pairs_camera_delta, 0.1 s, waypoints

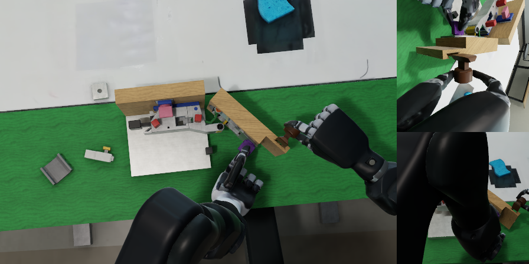R 176 -3 1065, -65 -29 71, -50 -54 -68, 26, tips 6 95 172, 8 141 187, -6 94 121, -25 98 124, -43 98 120. L 94 32 1112, 39 -91 16, -9 14 99, 9, tips 5 120 161, 5 156 166, 14 113 108, 34 116 106, 51 119 104. Camera 1218, 0 -13 -99

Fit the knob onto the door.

R: position x=-1 y=+2 z=+7 rotation rx=-0.5 ry=-0.1 rz=-0.4 grip=-26 index index_x=+0 index_y=+0 index_z=+0 little little_x=+0 little_y=+0 little_z=+0 | L: position x=+0 y=+0 z=+0 rotation rx=+0.2 ry=+0.1 rz=+0.1 grip=-9 thumb thumb_x=+0 thumb_y=-1 thumb_z=+0 index index_x=+0 index_y=+0 index_z=+0
